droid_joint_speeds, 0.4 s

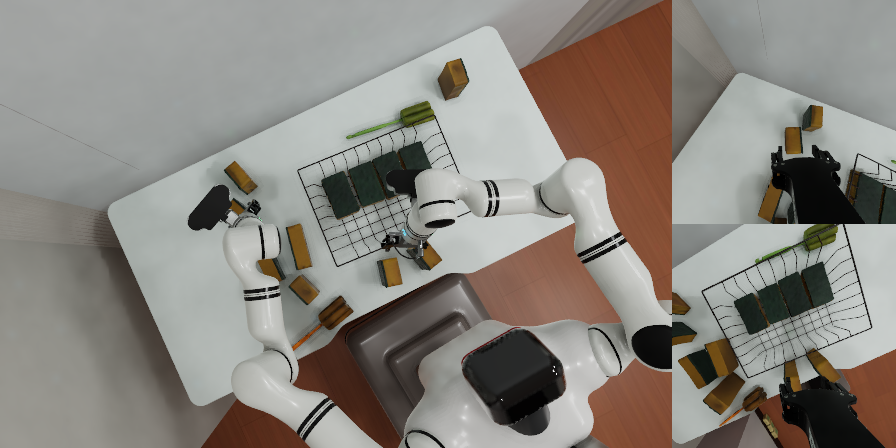R joints 80 97 -127 -69 87 93 95, 290 -8 171, -16 12 -98, -49 -87 -3, 61. L joints -62 -88 111 46 -50 -77 -45, 527 279 155, 32 12 -94, 37 -93 0, 61. Camera 329 139 1225, 7 -4 -100, -49 -87 0

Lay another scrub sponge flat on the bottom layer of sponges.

[0.18, 0.24, 0.02, 0.55, 0.09, 0.03, -0.51, 0.00, 0.00, 0.00, 0.00, 0.00, 0.00, 0.00, 0.00, 0.00]
